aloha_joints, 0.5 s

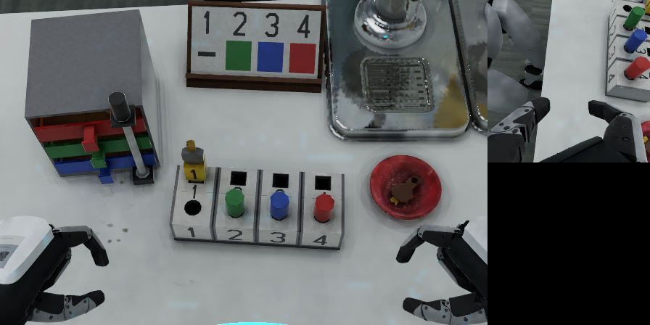R joints 40 -59 -15 -10 -4 -32 11, 219 -171 131, 0 71 -70, 99 9 9, 41, tips 11 105 171, 8 167 178, -1 112 105, -22 117 102, -41 128 102. L joints 54 68 20 -22 5 -19 1, 218 187 131, 3 -70 -71, 99 -6 9, 29, tips 14 111 163, 20 162 176, 17 111 102, 38 117 97, 57 126 94. Camera -18 -4 843, 48 3 -88, 2 -100 -3
[0.944, 1.193, 0.354, -0.393, 0.086, -0.338, 0.017, 0.30, 0.014, 0.111, 0.163, 0.020, 0.162, 0.176, 0.017, 0.111, 0.102, 0.038, 0.117, 0.097, 0.057, 0.126, 0.094, 0.701, -1.028, -0.267, -0.183, -0.069, -0.557, 0.190, 0.43, 0.011, 0.105, 0.171, 0.008, 0.167, 0.178, -0.001, 0.112, 0.105, -0.022, 0.117, 0.102, -0.041, 0.128, 0.102]

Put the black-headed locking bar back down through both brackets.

[0.944, 1.193, 0.354, -0.393, 0.086, -0.338, 0.017, 0.36, 0.014, 0.111, 0.163, 0.020, 0.161, 0.176, 0.017, 0.111, 0.102, 0.038, 0.117, 0.097, 0.057, 0.126, 0.093, 0.732, -1.025, -0.307, -0.141, -0.076, -0.595, 0.179, 0.50, 0.011, 0.105, 0.171, 0.008, 0.166, 0.178, -0.001, 0.112, 0.105, -0.022, 0.117, 0.102, -0.041, 0.128, 0.102]
